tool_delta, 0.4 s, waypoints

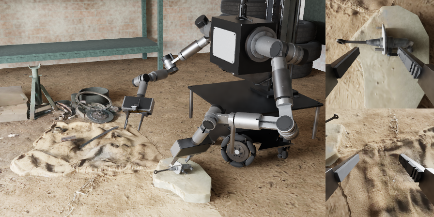R -157 770 1820, -20 65 -73, -96 1 28, 70. L 76 799 1507, -33 80 51, 88 6 47, 64. Camera 881, 0 34 94, 100 0 0

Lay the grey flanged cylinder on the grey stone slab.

R500500500500500500501 L504500474500500500511
